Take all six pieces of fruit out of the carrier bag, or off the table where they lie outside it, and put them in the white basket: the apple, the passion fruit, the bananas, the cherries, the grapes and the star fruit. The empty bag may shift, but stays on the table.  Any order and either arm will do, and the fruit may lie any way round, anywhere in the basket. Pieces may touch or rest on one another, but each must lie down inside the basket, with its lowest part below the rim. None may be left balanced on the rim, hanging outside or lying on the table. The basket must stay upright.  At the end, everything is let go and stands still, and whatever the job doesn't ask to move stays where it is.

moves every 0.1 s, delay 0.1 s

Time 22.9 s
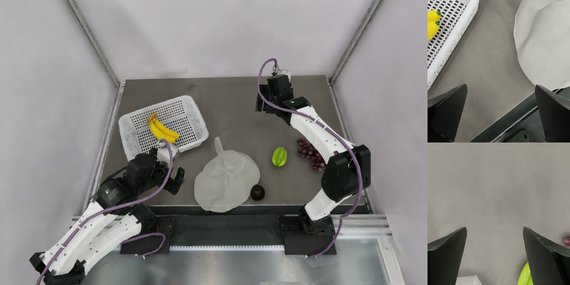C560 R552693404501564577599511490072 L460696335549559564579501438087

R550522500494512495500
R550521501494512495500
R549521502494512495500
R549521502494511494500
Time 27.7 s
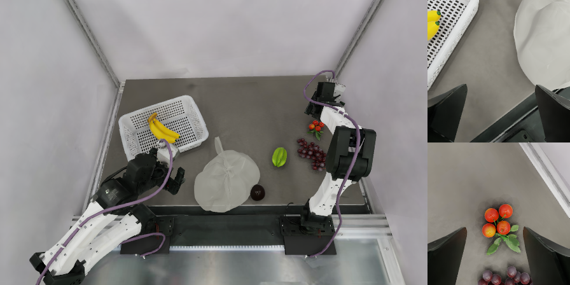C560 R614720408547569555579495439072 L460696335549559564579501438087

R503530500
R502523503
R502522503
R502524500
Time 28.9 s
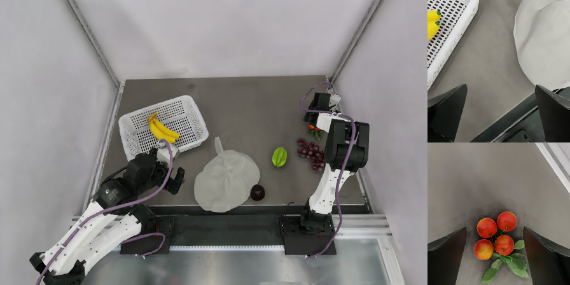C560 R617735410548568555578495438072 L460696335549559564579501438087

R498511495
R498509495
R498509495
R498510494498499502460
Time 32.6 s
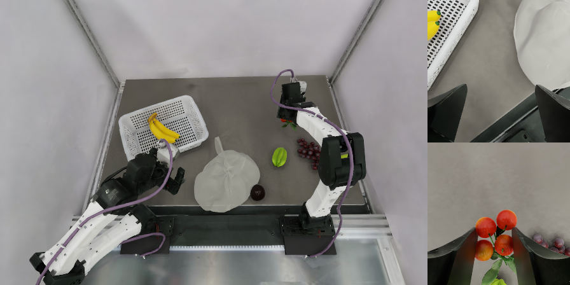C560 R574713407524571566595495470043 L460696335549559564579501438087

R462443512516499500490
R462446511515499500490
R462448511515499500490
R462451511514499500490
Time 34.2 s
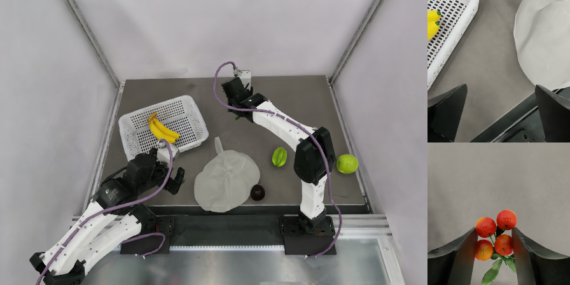C560 R519696409506560580600498494042 L460696335549559564579501438087

R458467508512499504490
R458468508512499504490
R457469507512499504490
R456470507512499504490
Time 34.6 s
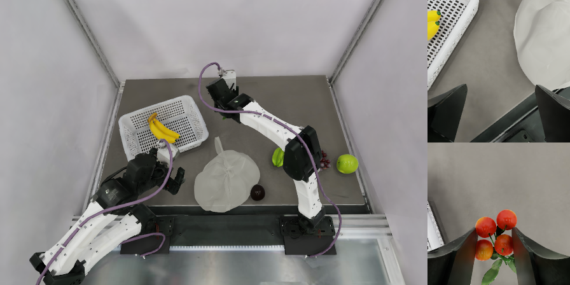C560 R506695409501558582600500499042 L460696335549559564579501438087

R456470507512498504490
R456471506512498505490
R457471507512498505490
R457472507513497505490
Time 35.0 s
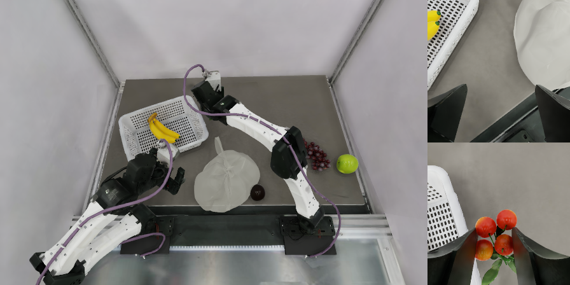C560 R491695410495555584600501505042 L460696335549559564579501438087

R456473507513497505490
R456475506513496505490
R454474508514495506490
R454475508515494506490
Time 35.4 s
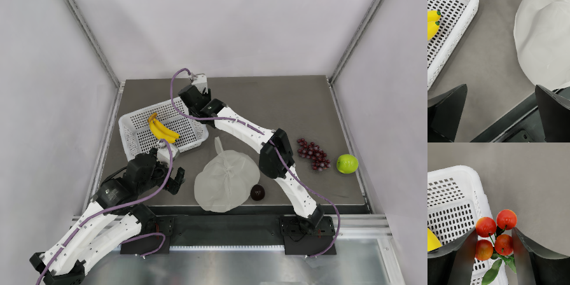C560 R478698410489552585599502511042 L460696335549559564579501438087

R454476509515493507490
R454479510515492508490
R454481510514490508490
R456486509512488508490
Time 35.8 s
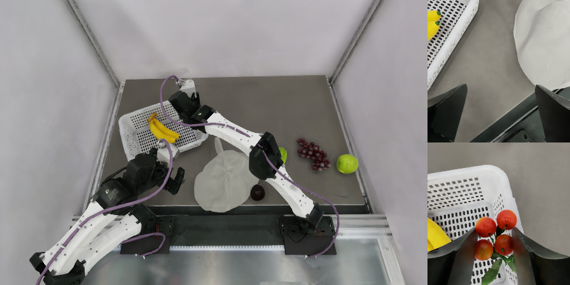C560 R466704410483548586598502519042 L460696335549559564579501438087

R456488508511487509490
R459498506509486508490
R462506505507485506490
R467506504506484505490
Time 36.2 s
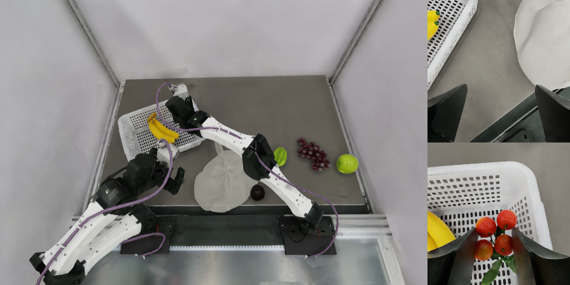C560 R458712412473547584595502530042 L460696335549559564579501438087

R471503504506485504490
R478491505507488505490
R483493507506490504490
R486494507506491503490
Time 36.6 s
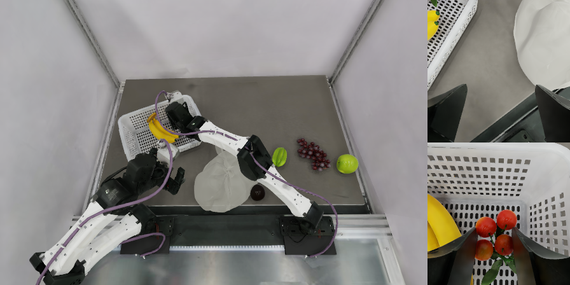C560 R452722410463550578591502542042 L460696335549559564579501438087

R487493507506492503490
R490494508506494503490
R492491510506495503490
R493488511506496504490
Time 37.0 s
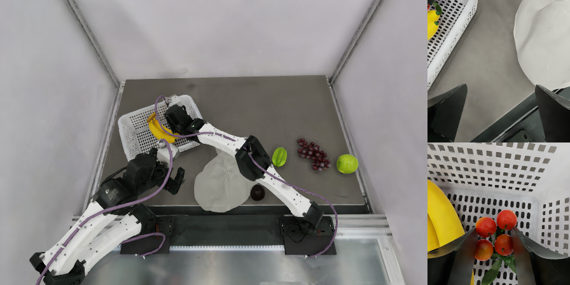C560 R450728409458553574587501549042 L460696335549559564579501438087

R493486512506497504490
R493484512507498505490
R493482511508499505490
R492480511509499506490
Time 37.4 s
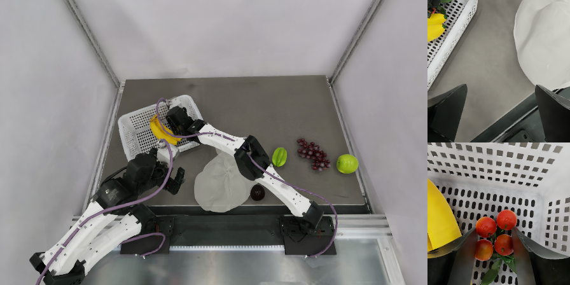C560 R450732409458555572586500551042 L460696335549559564579501438087

R492480512509500506490
R493479511508500506490
R494479510507500505490
R494479510507500505490
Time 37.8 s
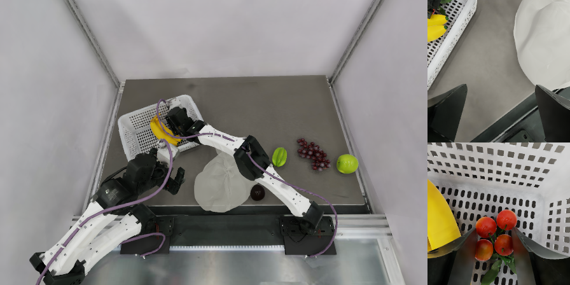C560 R450733409457554572586500552042 L460696335549559564579501438087

R494479510507500505490
R494479510507500505517
R494480510507500505517
R495481509506500505517
R496483508505500504500
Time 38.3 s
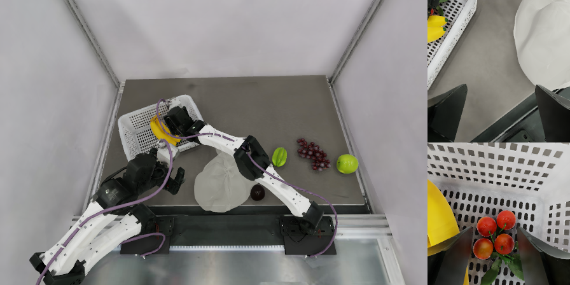C560 R449732410456552573585500552057 L460696335549559564579501438087

R498486505504501503500
R499489504503501502500
R500491502
R501492501
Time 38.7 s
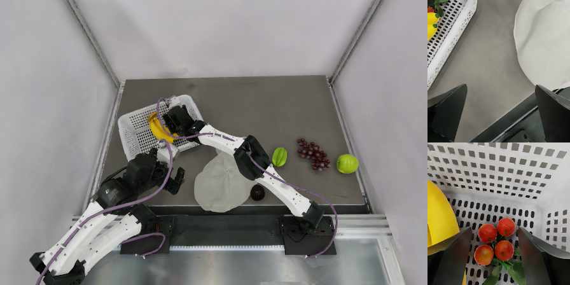C560 R448730411454548575585501552058 L460696335549559564579501438087

R501493500
R501493500
R501492500
R500492500
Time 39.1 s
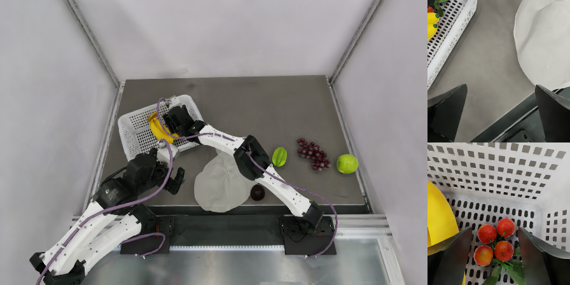C560 R448730412455548575586500552058 L460696335549559564579501438087

R500492500
R500492500
R499493499
R499493499
R499493499
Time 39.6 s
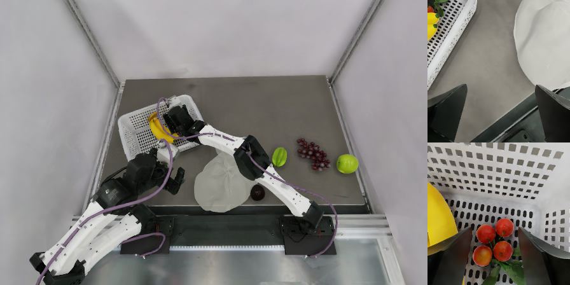C560 R448730412455548575586500551058 L460696335549559564579501438087

R500495500
R500497500
hold
R500502499
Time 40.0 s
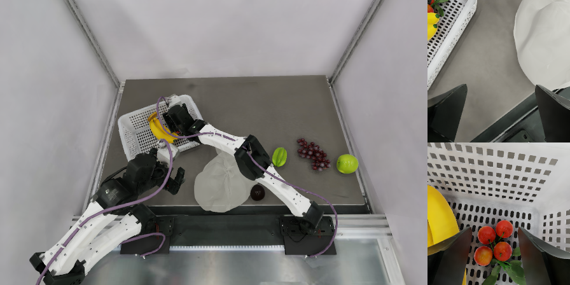C560 R448728412455547576586500551058 L460696335549559564579501438087

hold
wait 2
R500494498 L489497501499494501500
R502487497 L478494503497487502500
R504476495500503501500 L465490504495480503500
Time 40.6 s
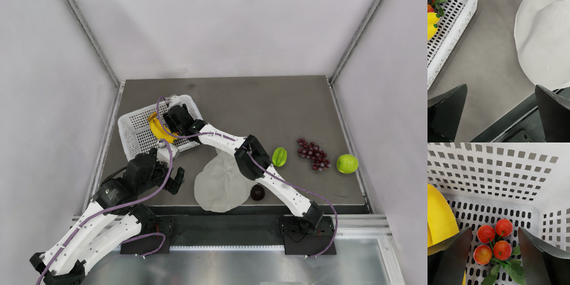C560 R449728412455548575586500551058 L460696335548560564580501440087

R505466494501507501500 L457486504494475503500
R509459491502512501528 L456488503493475503500
R510457487503516501528 L459493501492476504500
R508461485503516502520 L467497498492482503500
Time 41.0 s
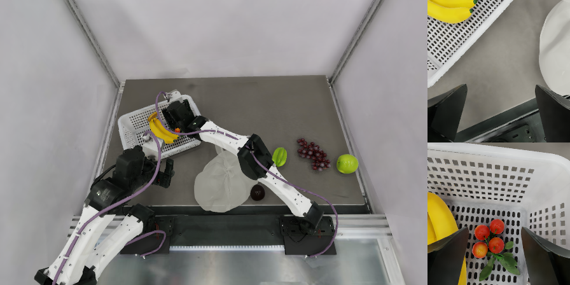C560 R452719411460547579589499545076 L447691337530562572592501461087

R511458484503516502500 L471496497492484503500
R517457485503516502500 L471495498493483502500
R522458487503517501500 L472493498493484502500
R528461487502515500500 L468492499492482501500
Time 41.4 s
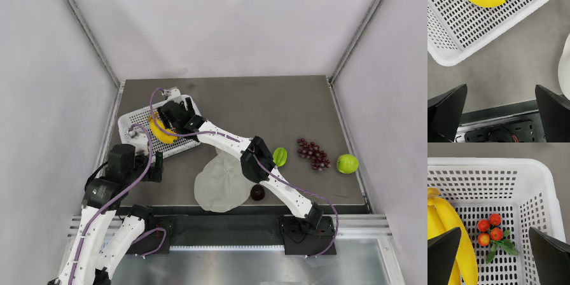C560 R454708407471544585594498533086 L437690338513567573598501481087

R532468484500513499500 L464491499491480501500
R537478482498511498500 L461489499491479500500
R541488480496509497500 L462489499491479499500
R542497481495507496500 L463489498491480498500
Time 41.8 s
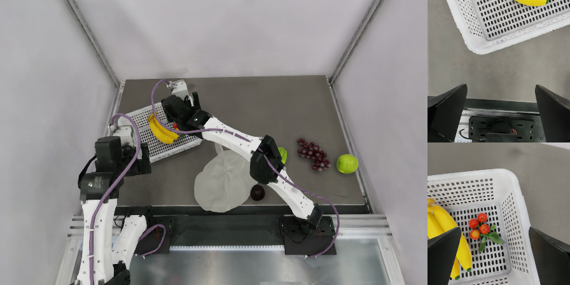C560 R464694403481542588597498522086 L424686339494572569600501508087

R543503482495506496500 L464489499491480498500
R544506485494505496500 L464489499491480497500
R545507486494505496500 L464489499492479497500
R546507489494505497500 L476493498494486498500
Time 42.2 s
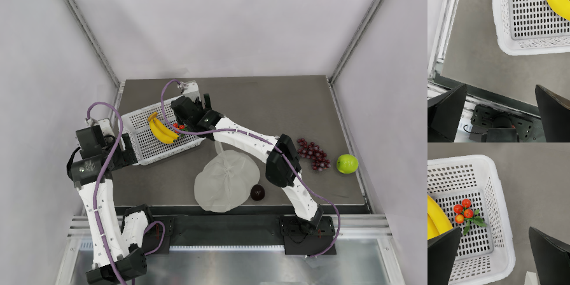C560 R476690396485546587598496519086 L411683340478578559594501533087

R547509490494505497500 L490496497497493498500
R547511489493505497500 L501499495498498499500
R544513487492504497500 L503497494
R543515486491504497500 L503497495
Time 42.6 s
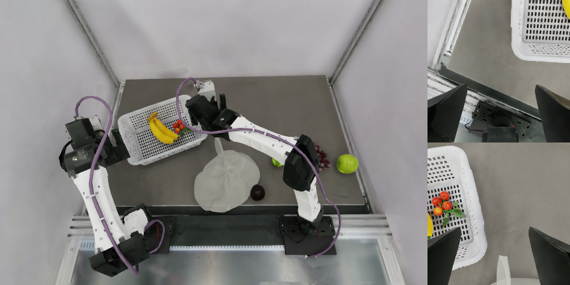C560 R491688393491549586599495514086 L406683341475581554591501541087

R543517486491504497500 L503497496
R544518486490504497500 L502497497
R544519486490504497500 L501498498
R544519486490504497500
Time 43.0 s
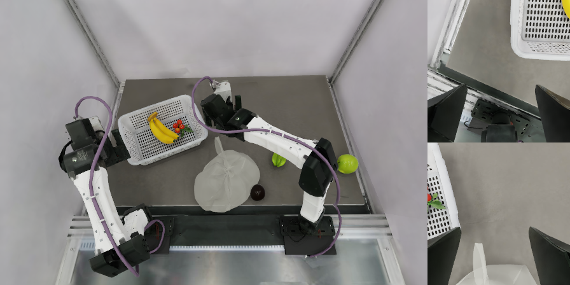C560 R505687390496553584599494509086 L406682340475581553591501542087

R543520485490504497500
R543521484489504497500
R543521485489504497500
R543521485488504497500
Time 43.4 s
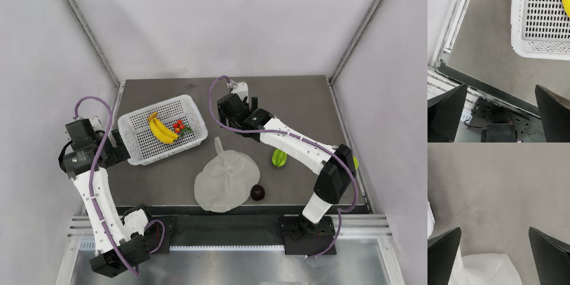C560 R519686386501557582600494504086 L406682339475581553591501542087

R543522485488504497500
R543523484488504498500
R543524483488504498500
R542524483488503498500
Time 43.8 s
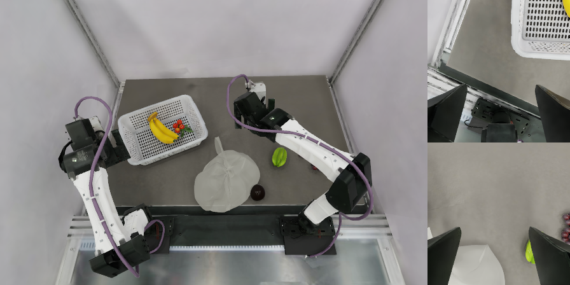C560 R534687383506562578600494498086 L406682339475581553591501542087

R541523484488503498500
R541524484487503497500
R541524484487502497500
R541525484486502497500
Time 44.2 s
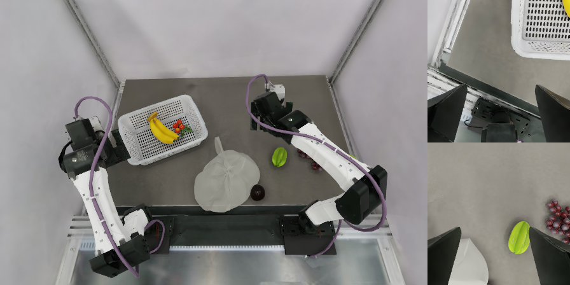C560 R548687380510566575599495491086 L406682339475581553591501542087

R541526483486502497500
R541525483486502498500
R540526483486501499500
R540526483486501499500
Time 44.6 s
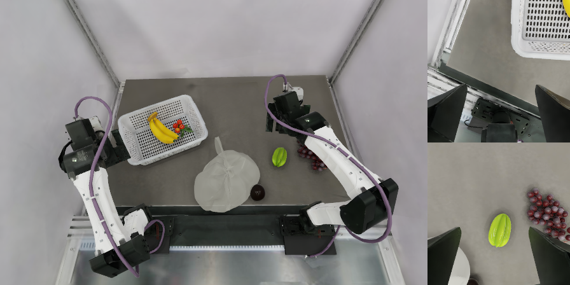C560 R563689376516570570598494484086 L406682339475581553591501542087

R538526483486501500500
R537526484486500500500
R537526484485500501500
R537527484486500502500
